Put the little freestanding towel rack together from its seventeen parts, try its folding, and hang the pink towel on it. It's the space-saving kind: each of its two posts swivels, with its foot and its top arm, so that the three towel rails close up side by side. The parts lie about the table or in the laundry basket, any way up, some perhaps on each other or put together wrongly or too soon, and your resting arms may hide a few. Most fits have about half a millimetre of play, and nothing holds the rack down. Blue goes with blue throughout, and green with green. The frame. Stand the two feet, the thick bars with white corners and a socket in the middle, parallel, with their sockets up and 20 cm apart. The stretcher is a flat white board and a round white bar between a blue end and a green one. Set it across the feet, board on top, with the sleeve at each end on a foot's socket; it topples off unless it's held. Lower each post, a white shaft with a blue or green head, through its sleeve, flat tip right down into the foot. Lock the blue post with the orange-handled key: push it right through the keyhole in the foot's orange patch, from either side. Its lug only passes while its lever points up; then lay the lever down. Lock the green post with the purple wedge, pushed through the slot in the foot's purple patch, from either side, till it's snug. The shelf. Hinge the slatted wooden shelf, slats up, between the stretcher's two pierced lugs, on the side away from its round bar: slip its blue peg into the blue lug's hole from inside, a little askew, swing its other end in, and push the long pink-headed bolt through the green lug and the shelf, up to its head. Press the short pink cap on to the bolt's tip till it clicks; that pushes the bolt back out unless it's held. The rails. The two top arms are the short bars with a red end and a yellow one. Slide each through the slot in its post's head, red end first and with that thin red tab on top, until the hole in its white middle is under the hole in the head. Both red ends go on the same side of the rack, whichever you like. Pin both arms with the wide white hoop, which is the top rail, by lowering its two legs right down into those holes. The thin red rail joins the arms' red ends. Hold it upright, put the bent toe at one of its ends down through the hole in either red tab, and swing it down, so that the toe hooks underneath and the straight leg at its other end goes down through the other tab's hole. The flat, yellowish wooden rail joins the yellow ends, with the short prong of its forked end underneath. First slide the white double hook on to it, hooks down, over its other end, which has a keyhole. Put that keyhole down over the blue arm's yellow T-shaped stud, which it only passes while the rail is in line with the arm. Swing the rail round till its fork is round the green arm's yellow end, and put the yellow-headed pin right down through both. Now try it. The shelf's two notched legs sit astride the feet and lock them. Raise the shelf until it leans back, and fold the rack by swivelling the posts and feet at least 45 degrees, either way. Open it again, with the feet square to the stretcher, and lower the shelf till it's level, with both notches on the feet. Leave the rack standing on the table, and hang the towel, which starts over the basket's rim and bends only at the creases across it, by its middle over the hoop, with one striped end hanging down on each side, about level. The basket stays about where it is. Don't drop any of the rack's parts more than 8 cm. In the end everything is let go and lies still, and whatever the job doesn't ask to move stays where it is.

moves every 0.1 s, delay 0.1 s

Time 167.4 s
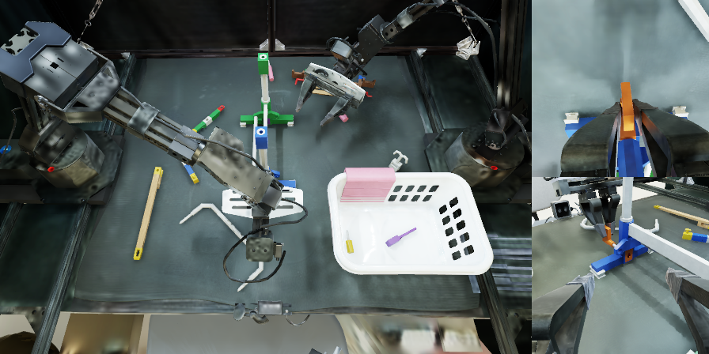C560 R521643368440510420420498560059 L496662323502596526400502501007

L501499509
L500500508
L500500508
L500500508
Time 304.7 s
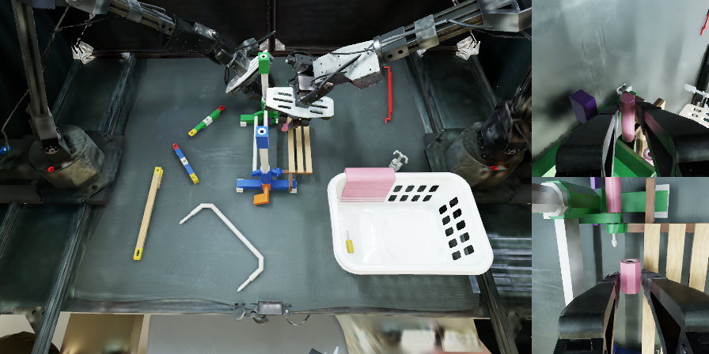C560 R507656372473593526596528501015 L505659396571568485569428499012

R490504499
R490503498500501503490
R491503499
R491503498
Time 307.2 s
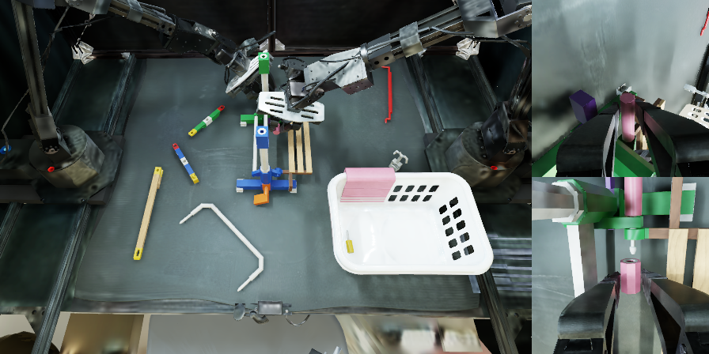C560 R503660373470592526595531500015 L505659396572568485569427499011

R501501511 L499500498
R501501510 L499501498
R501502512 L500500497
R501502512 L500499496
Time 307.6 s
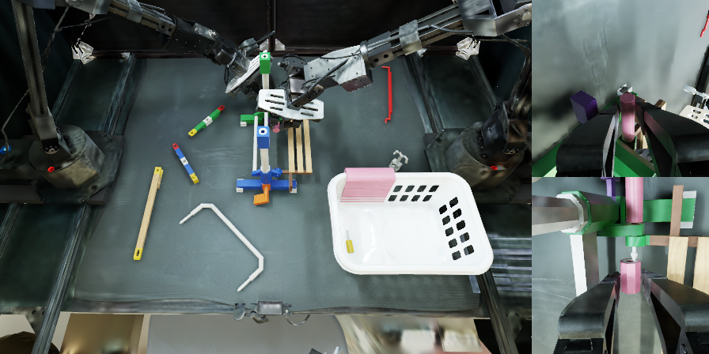C560 R503659374470592525595531501015 L505659396572568485569428500011

R501501514 L500499496
R502501514 L501498496
R502501514 L501499495
R503502513 L500499495
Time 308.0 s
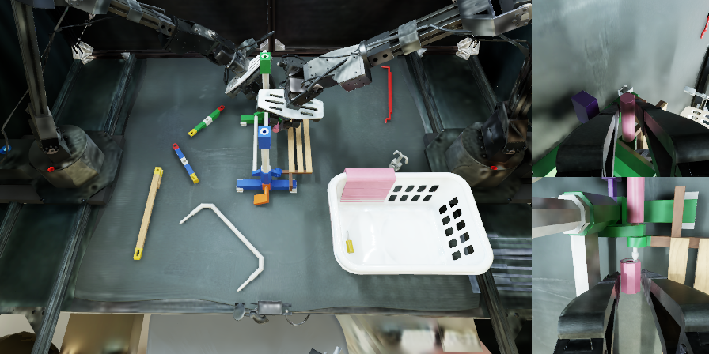C560 R502660374470592525595531501015 L505659396572568486569428500011

R502501513 L501499495
R503502512 L501499495
R503501511 L501499494
R503501510 L502499493
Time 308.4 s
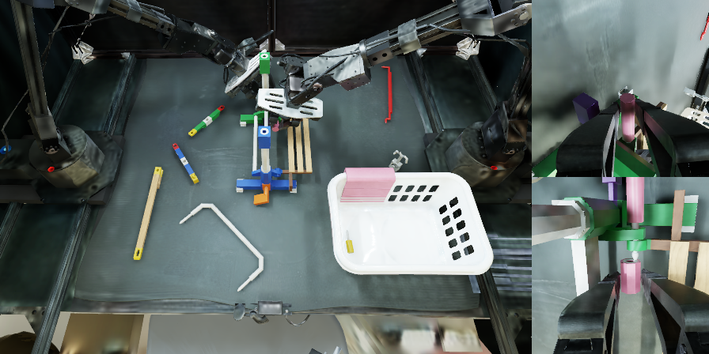C560 R502660375469592525595531501015 L504659397572568486569428500011

R503501508 L502499493
R503501508 L502500493
R503501508 L502499493
R503501508 L502500493
R503501508 L501500494
R503500508 L501500494
R503501508 L501500494
R504502508 L502500494
R504502508 L502499494
R503500508 L502500493
R503501508 L502500494
R503501504 L502500496
R503501500 L502500498
R503501500 L502500497
R503501497 L502500498
R503501495 L502500498
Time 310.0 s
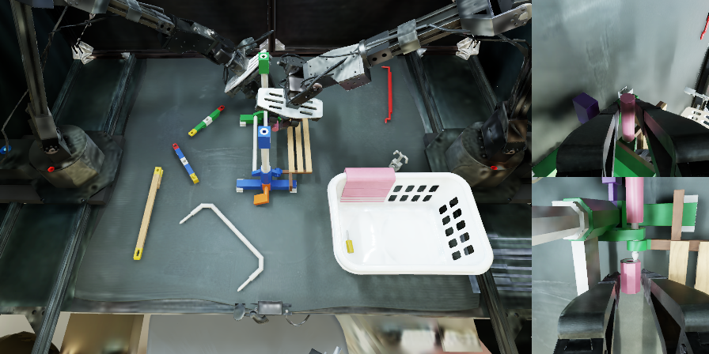C560 R502660375469592525595532500015 L504659397572568486569428500011

R503501493 L502499499
R503502491 L502500499
R503501489 L502500500
R504502488
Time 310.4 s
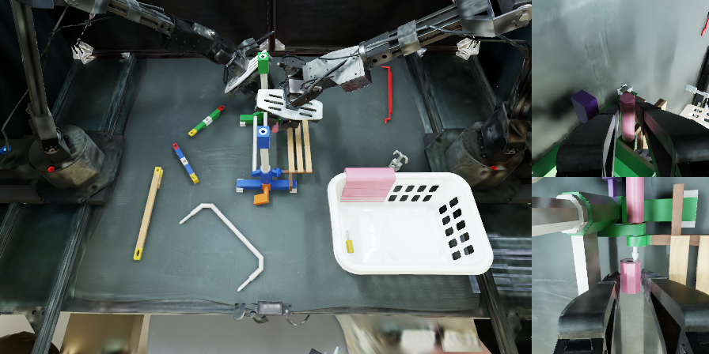C560 R502659374469592526595532499015 L504659396571568485569428499011

R504502489 L502500502
R504502490 L500501502
R503501490 L501501503
R504502490 L500501502
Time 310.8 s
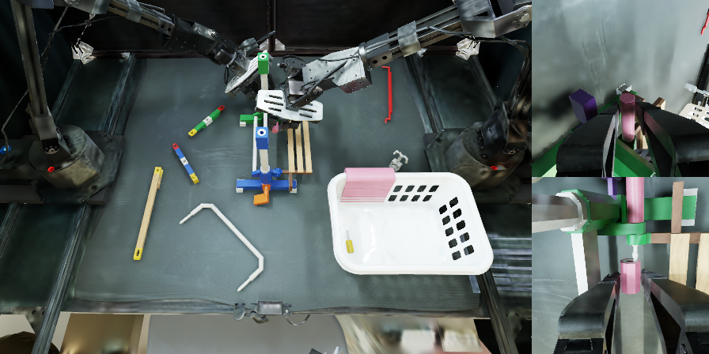C560 R502659374470592526595532499015 L505659396571568485569428498011

R504502490 L500501502
R502501491 L500500503
R501500493 L499500505
R499498495 L498501506
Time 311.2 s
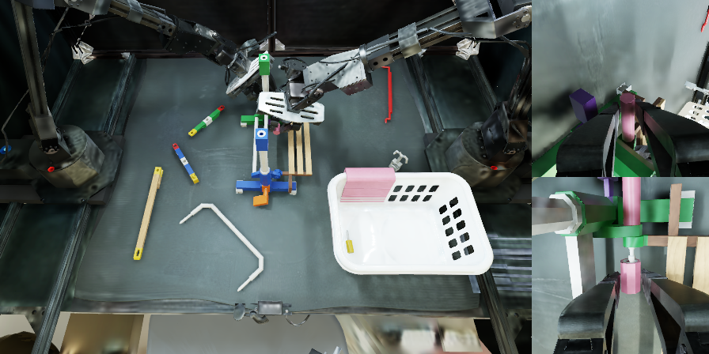C560 R503660373471592526595530499015 L505659395571568484569427498011

R499497495 L498501506
R499499495 L498501505
R500500496 L498500506
L498501505
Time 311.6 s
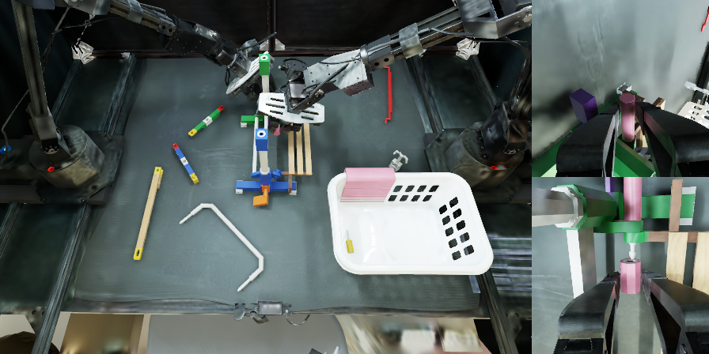C560 R503660372471592526595531500015 L505659395571568484569427498011

L498501505
L499500505
R500499501500501500490 L499500504
R502500503501502501490 L498500504
R501500505 L498501503
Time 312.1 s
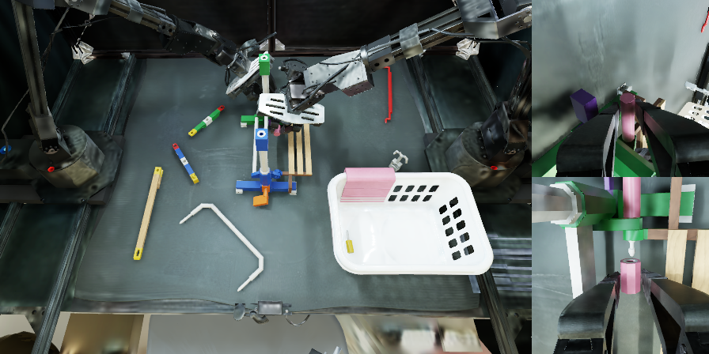C560 R503660372471592526595531499015 L505659395571568484569427499011

R501500505 L499500503
R500500507
R501500509
R501500509 L499500500
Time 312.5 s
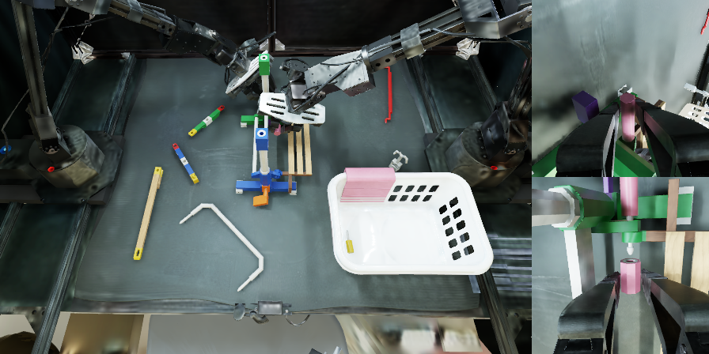C560 R503660372470591527595532499015 L505659395572568484569427499011

R501500511 L500500499
R501500511 L500500497
R501500511 L500499497
R500500511 L500499496
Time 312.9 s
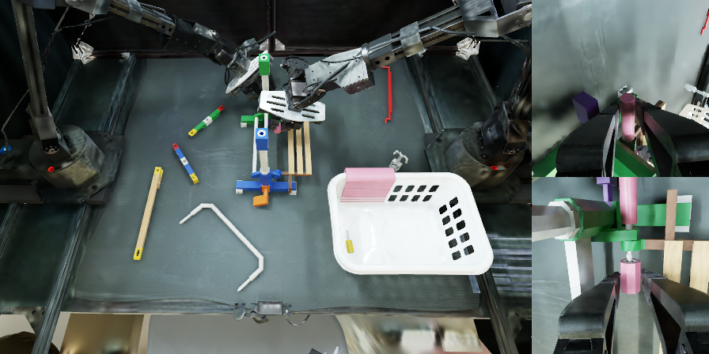C560 R503660374470592527595531499015 L505659396572568485569427499011

R500500511 L500499494
R500500511 L499500495
R500500509 L500499494
R499500509 L500499494
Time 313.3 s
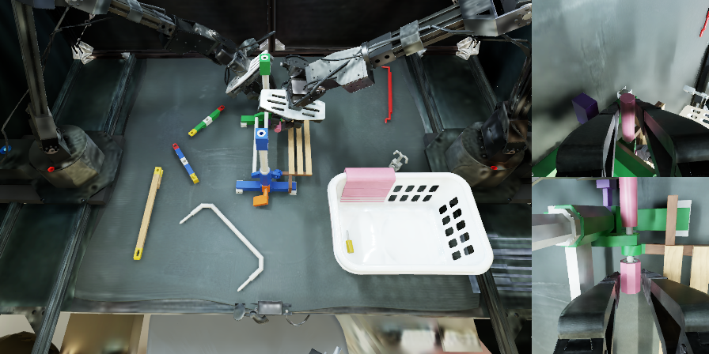C560 R504660375470592527595531499015 L505659396572568485569427500011

R500500509 L499500494
R500500508 L500499495
R500500509 L500500496
R500500509 L500499495
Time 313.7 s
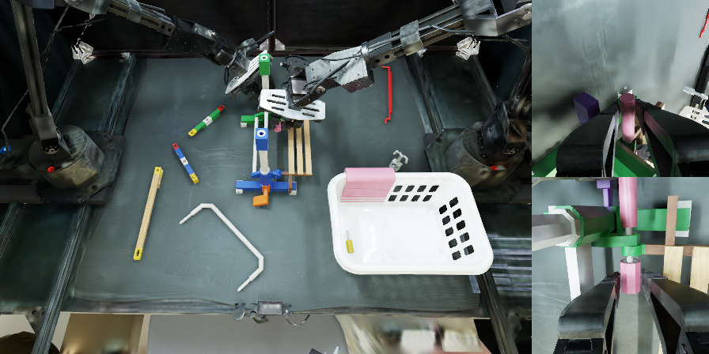C560 R504660375470592527595531499015 L505659396572568486569427500011

R500500507 L500500496
R500500506 L500500496
R500500505 L501500496
R500500503 L500501496
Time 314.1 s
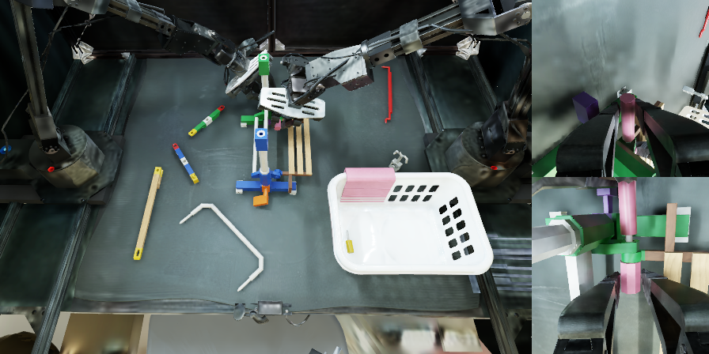C560 R503660376470592527595532499015 L505659396572568486569427500011

L500501498
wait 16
R499500497 L500500503
R499500495 L500500505
R500500495 L500500505
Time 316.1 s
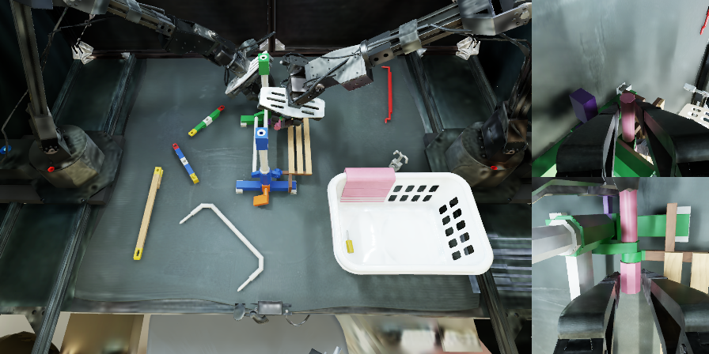C560 R503660377470591527595532499015 L505659395572568485569427499011

R500500494 L500501503
R500500495 L500501504
R500500494 L500501503
R500500494 L501501503
R500500494 L501500504
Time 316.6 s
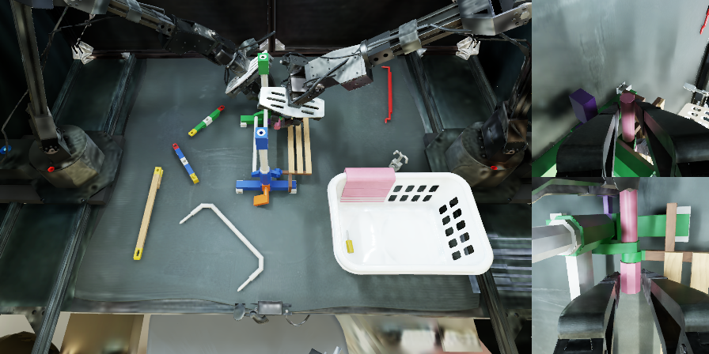C560 R503660377470591528595532499015 L505658395572568485569427499011

R500500494 L500500503
R500500495 L500501504
R500500495 L499501503
R499500495 L499500504
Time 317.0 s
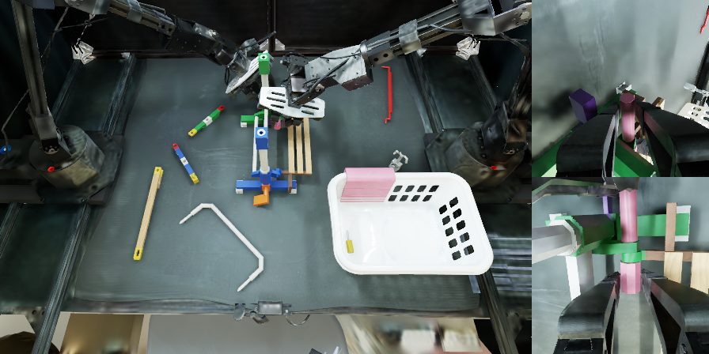C560 R503660377470591528595532498015 L505659395572568484569427499011

R499500495 L500499503
R500500495 L499500503
R499499496 L500501502
R499500496 L500499503
R500500496
R500500497
R500500497
R500500498
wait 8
R500500499500500500514 L500500501500500500514
R500500499500500500507 L500500501500500500510
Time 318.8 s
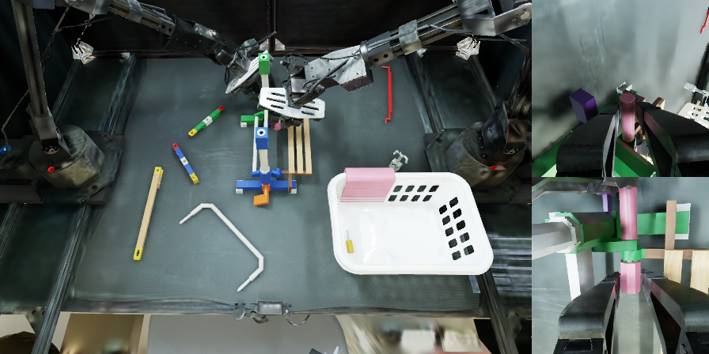C560 R503660376470591528595531498016 L505659395571568484569428499012

L500500501500500500507
R501501503
R501501504 L502499497
R501501504 L501499497
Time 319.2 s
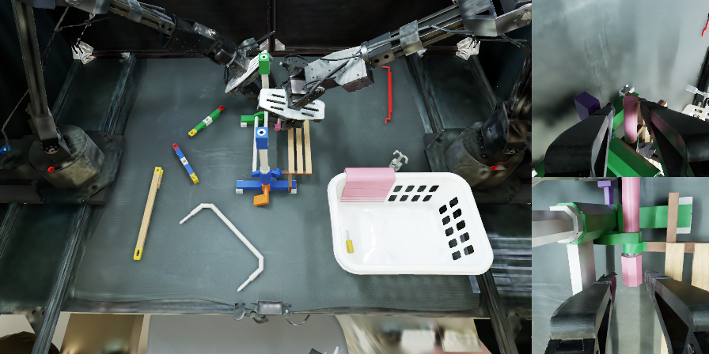C560 R503660375470591527595531499022 L504659396571568485569428499021

R501501503 L502499498
R502502503 L501499498
R500500502 L501499498
R501500502 L501500498
L500500498
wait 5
R504488502
R508477504
R510464504500496501500
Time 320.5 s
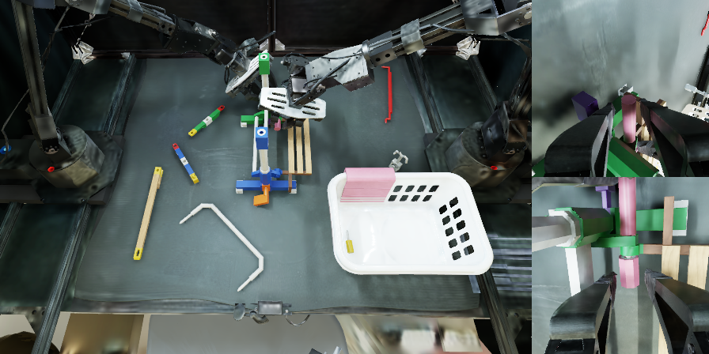C560 R504658376471592527595531498022 L505659396571568485569428499021

R511460500500493502500
R508471498500494502500
R507474493501489503538 L492492507
R507475489502483504538 L485484515
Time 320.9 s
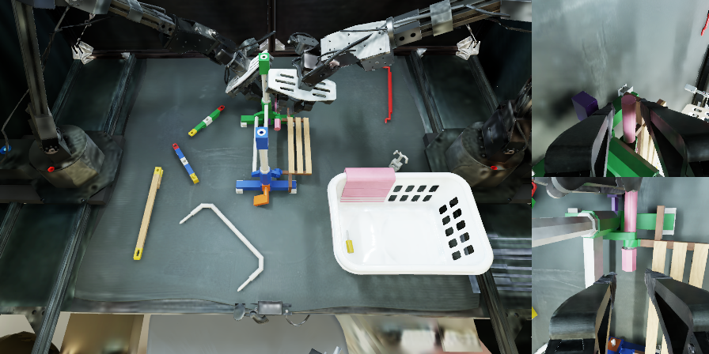C560 R508646376467591525594533505029 L505659396571568484569428499021

R506470487503480506525 L474476514503503501500
R507471487503480507506 L467470511506506502500
R507473487504481507500 L465474495509511504525
R506474488504482508500 L465481482510514506525
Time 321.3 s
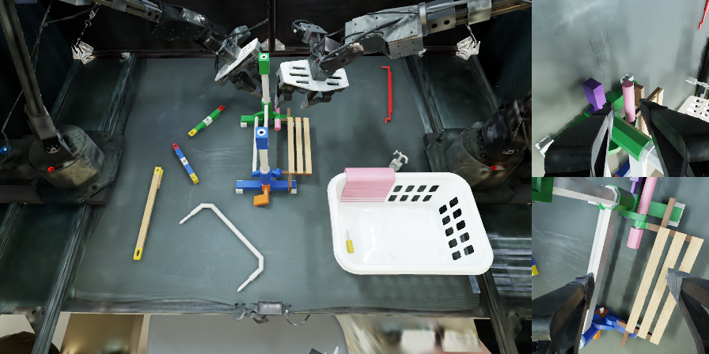C560 R511636372456588519588538529059 L497652399569571483570429492026

R503482491503488506500 L475488483508511504514
R504483492504488506500 L475492481508512505500
R505481490506485507500 L471494476510515506500
R503486492504489506500 L477494482508511505500
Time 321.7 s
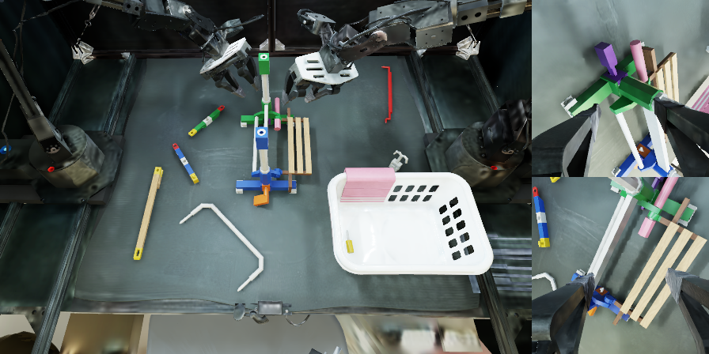C560 R513629368446583515578542547059 L487648393562577481572436474045

R504484492505489507500 L478497479508513505500
R506482492507486507500 L476499476509516506500
R508477491510484509500 L475500471509519507500
R509478490510484509500 L476502469509521507500
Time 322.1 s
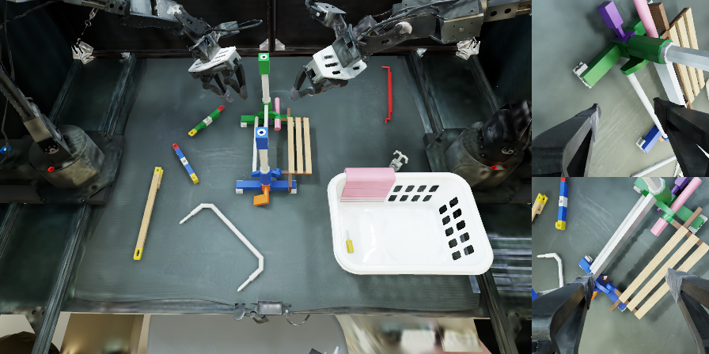C560 R516622365437577511564544563059 L480646385553582479570444456045

R510478491511485510500 L478504470508521507500
R509478492512486510500 L480504471508521507500
R510478493513486510500 L482505471507522507500
R510479493513487510500 L482506472506522507500
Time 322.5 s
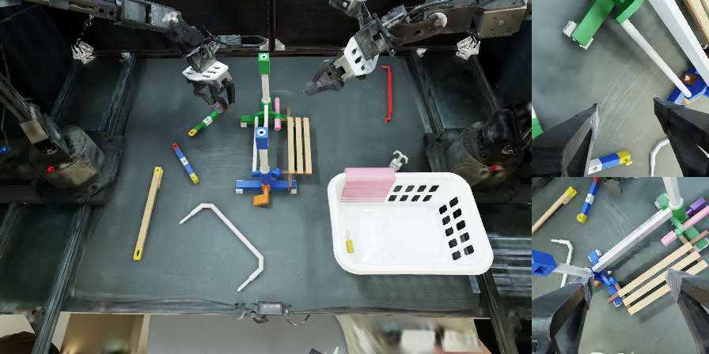C560 R520613362426566509545539580059 L473647374540588476560454435045

R511481494513488510500 L482506473505522507500
R510481495514489510500 L482507474505522508500
R511482496514490510500 L483506475505522508500
R511484496515491510500 L484506475505522507500
